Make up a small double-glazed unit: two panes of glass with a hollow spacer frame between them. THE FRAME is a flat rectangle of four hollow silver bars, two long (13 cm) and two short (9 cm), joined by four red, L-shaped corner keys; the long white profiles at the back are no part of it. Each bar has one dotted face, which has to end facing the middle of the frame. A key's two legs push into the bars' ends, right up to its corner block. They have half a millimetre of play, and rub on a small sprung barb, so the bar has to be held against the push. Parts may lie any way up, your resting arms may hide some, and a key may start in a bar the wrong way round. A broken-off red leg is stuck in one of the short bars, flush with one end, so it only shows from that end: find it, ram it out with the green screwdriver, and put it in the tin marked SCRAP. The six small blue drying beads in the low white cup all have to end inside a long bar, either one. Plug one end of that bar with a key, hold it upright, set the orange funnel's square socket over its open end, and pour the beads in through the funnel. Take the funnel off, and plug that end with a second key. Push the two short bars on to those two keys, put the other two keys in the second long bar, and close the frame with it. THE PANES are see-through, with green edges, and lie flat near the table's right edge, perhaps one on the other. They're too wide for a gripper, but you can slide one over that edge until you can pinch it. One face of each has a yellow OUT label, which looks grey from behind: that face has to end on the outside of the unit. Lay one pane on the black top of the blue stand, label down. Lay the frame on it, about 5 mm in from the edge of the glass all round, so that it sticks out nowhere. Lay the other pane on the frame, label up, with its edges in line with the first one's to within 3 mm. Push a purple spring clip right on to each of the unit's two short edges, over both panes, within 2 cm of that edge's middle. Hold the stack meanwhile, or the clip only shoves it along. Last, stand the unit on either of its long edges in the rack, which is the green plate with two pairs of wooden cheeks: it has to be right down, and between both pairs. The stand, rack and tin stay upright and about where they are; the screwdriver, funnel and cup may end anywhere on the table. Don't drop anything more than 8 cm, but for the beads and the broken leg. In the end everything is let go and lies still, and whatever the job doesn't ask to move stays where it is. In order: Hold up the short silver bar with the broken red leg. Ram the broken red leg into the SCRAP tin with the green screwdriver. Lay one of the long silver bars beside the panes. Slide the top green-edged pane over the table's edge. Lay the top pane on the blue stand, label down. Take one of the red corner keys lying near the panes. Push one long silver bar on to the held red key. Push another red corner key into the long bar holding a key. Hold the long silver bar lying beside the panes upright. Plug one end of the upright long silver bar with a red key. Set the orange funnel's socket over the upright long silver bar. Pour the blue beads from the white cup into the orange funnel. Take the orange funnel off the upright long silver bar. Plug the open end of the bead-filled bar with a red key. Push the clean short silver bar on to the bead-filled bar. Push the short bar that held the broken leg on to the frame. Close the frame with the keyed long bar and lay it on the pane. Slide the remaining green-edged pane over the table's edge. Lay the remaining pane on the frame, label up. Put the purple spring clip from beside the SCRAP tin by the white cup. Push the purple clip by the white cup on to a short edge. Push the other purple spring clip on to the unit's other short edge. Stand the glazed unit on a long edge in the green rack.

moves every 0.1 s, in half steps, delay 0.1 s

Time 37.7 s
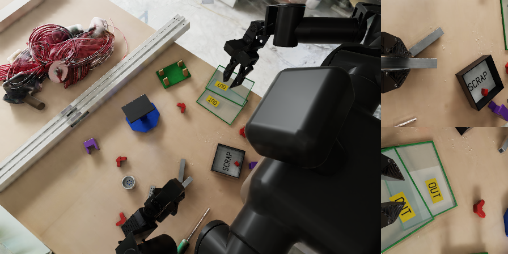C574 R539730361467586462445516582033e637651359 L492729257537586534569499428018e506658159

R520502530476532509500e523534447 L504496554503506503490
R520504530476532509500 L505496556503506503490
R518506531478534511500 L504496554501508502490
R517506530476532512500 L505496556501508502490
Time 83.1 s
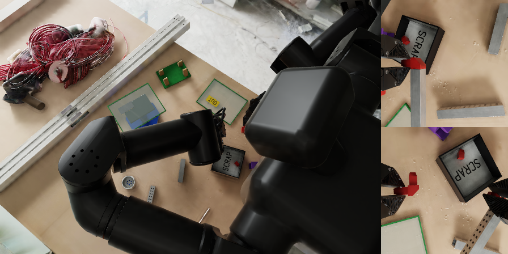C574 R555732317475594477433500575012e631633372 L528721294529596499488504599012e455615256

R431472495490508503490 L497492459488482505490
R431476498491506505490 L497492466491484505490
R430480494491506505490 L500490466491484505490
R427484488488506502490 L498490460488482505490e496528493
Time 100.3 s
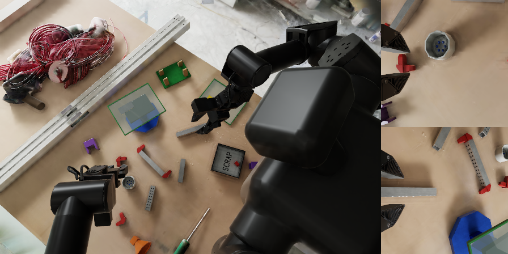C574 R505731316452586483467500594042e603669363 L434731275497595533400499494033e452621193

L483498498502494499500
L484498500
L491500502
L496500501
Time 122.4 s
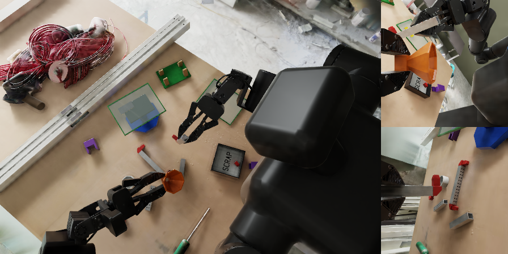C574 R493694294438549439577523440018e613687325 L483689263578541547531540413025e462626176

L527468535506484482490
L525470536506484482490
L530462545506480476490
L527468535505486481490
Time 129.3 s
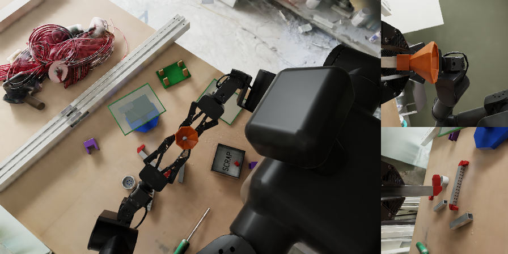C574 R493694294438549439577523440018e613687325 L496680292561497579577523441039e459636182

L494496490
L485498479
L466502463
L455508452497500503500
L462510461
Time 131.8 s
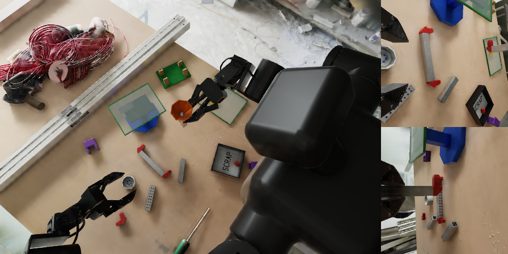C574 R494702314431550448561503421018e614687321 L447723261552571547562505422066e458630182

R501508517495506494490 L471518496489502509500
R500506516496506495490 L476516496491502508500
R499504514 L482512497492502506500
R501504510497504500490 L486510499495502504500
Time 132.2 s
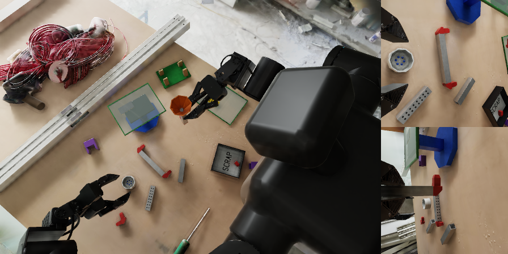C574 R494703317430551449558498419018e613688321 L441727259548578540561503421066e456630185

R501502507 L489506499497502503500
R499502506499502498490 L492506499497502503500
R499502506499502498490 L494508499495502504500
R499502506499502498490 L493508498
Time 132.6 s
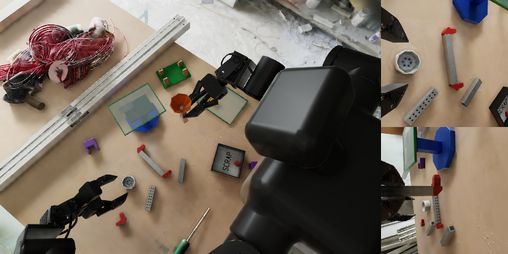C574 R494704319430551450557498418018e613688320 L439729258547580537561501421066e456630186

R501502504496502498490 L493504501497502503500
R499502506 L493504501
R499500506
R500500503
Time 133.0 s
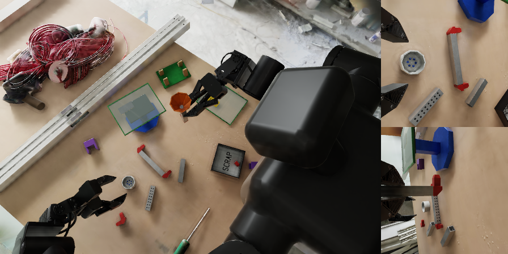C574 R494704319430551450556496417018e613688320 L437730258546582535560501420066e455630187

hold
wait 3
L508510506
L515520511
L524534516
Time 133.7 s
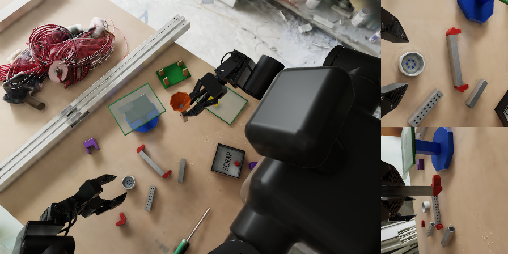C574 R494704320430550450556496417018e613688320 L438731259546582536560501420066e455631188

L528544518497502500500
L527540514
L522532510
L512520505
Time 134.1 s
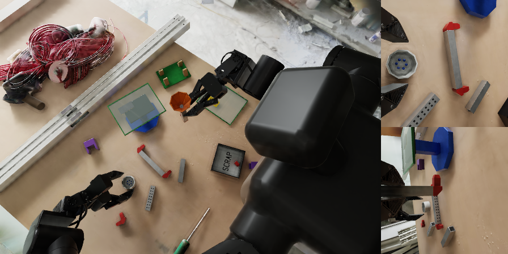C574 R494704320430550450556496417018e613688320 L442738263546582535559501419066e454633191

L507514502
L502508499500498500460
L500504497498500501460
L499502496497500500460
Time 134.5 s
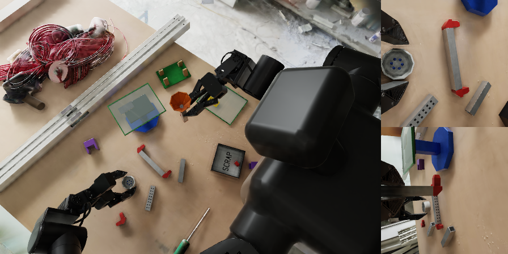C574 R494704320430550450556496417018e613688320 L444740263546582535559501420054e454634192

L499502496499500498460
L499502498500498500460
L500502500500500500460
L500484497
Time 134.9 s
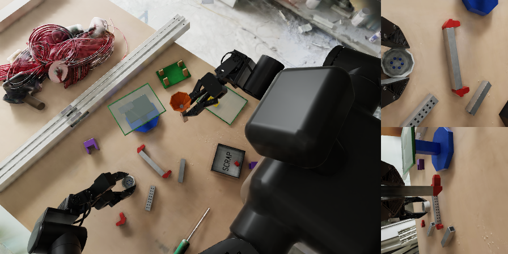C574 R494704320430550450556496417018e613688320 L444740263546582534559500420048e454634192

L499466498
L494454499
L493452501
L493470504
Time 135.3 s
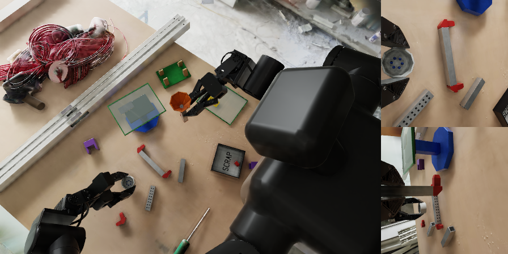C574 R494704320430550450556496417018e613688320 L445736263547582533559499419048e454632189

L493488504
L496498501
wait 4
R497496497500504497490 L504484507500504503490
R498492494500506497490 L510472515501508504490
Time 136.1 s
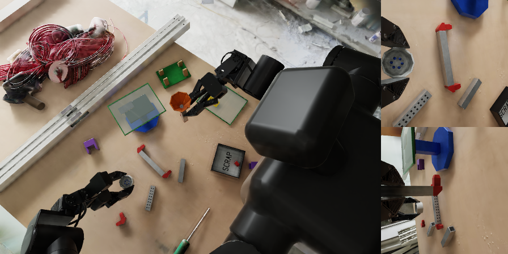C574 R494704320430551451555495417018e613688320 L444732263546582533559500419048e455630187

R494482490500508497490 L519452529505516509490
R492482491499508496490 L524444532505520512490
R491480489499506498490 L522440536505520509490
R494482492499506498490 L524442538503522510490
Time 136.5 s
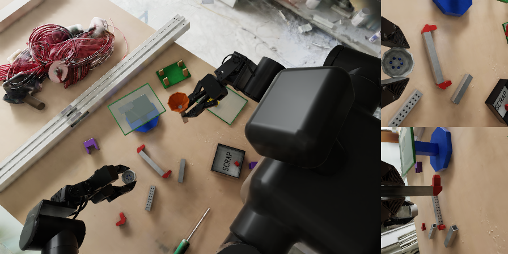C574 R493702319429553454550493414018e611689320 L448723268546584530549504413048e455626186

R495486494 L525442539505524512490
R495488494500504500490 L526442541505524512490
R496492498 L522444539505524512490
R497494497e499498511 L526442541506526513490
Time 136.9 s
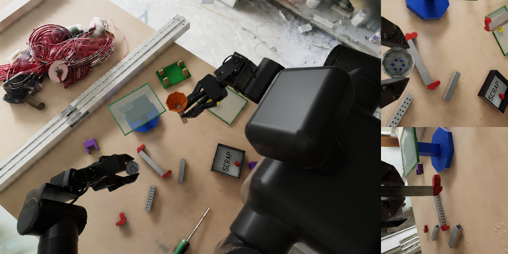C574 R493701318428553456547491412018e609689320 L453712274544587524535509407048e454623187

Re500498513 L524448538505524512490e493496514
L524446538505526512490e491496518
L528448539505526512490
L525454536505524512490
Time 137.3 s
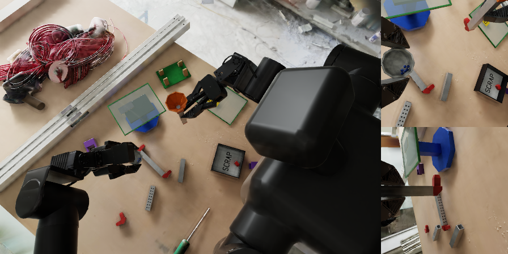C574 R492700317428553456547491412018e609689321 L458702282540590519517514402048e453621190

L521450537505524512490
L522446539503528513490
L519452536505524512490
L519452539506524513490
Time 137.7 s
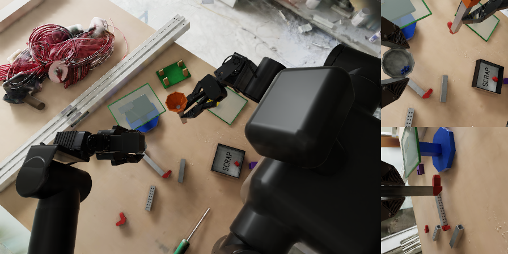C574 R492700317428553456547491412018e609689321 L462692288536592515499517401048e450618196

L520450540506528513490
L519454536505524512490
L517456536505524512490e489494540
L520450540504528515490e491492549
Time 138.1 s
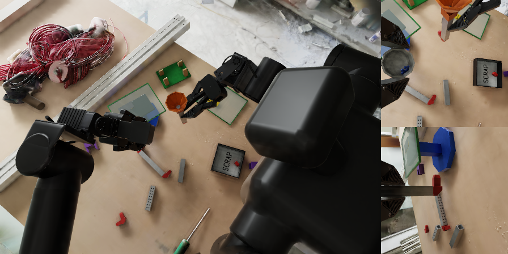C574 R492700317428553456547492412018e609689321 L465683295530594512481519404048e448615203

L519462536505522509490
L519462536505524512490
L519454541504530515490
L518464534505524512490
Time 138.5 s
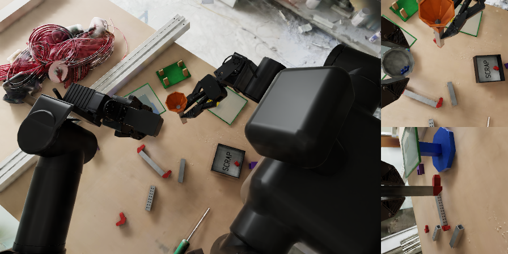C574 R492700317428553456547492412018e609689321 L468676301526596510466519408048e447613210

L518468534505522512490
L520462540504530515490
L529456551507536518490
L531462552507536518490
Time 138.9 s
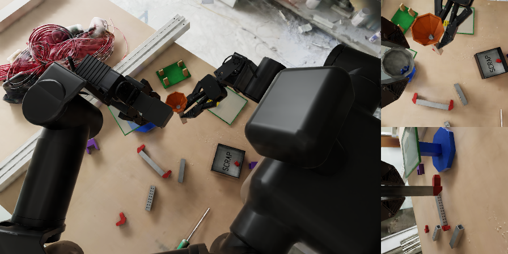C574 R492700317428553456547492412018e609689321 L472668308519598509447518417048e446609221

L533470548507536518490
L533474548505534519490
L533486543505534519490
L532496538506530516490
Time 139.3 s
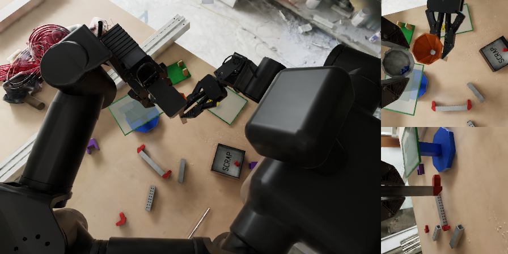C574 R492700317428553456547492412018e609689321 L479662318507599510424512436048e449604235

L523500528503522510490
L515508518502514506490e510482525
L512514514502510506490e507484515
L506516508501508507490
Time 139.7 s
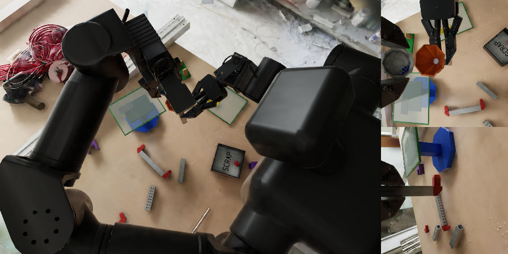C574 R492700317428553456547492412018e609689321 L483662324502599512416508447048e451602242

L508514506501508504490
L507514505500506503490
L506516501
L503516500
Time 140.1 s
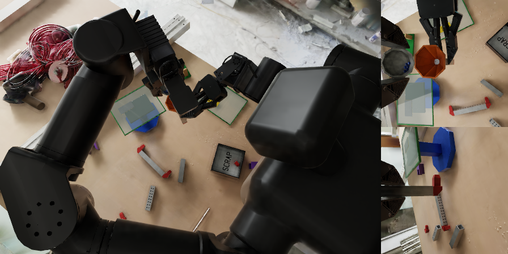C574 R492700317428553456547492412018e609689321 L484664325500599513413506451048e451602244

L502516499
L502514499
L503510497
L502506499
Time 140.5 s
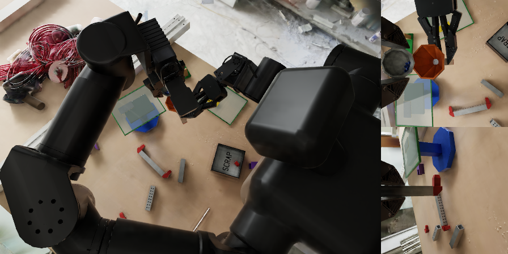C574 R492700317428553456547492412018e609689321 L484666325500599513413506451048e451602245

L502506499
L500506500
L500504500
hold
hold
L502504499
L502504499
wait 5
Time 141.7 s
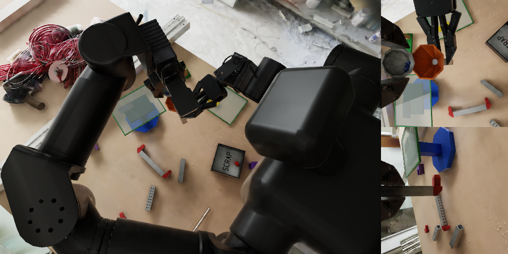C574 R492700317428553456547492412018e609689321 L485667325500599513413506451048e451603244

hold
L501502502503502500490
L503502503506502501490
L501500502516500507490
L501498502527500514490
L503498495533500517490
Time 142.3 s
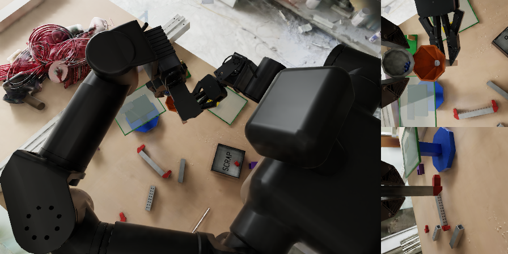C574 R492700317428553456547492412018e609689321 L485668326495598521412506452048e450603241

L502498493533498517490
L504498492533498517490
L504500492533498517490
L505502491531498516490
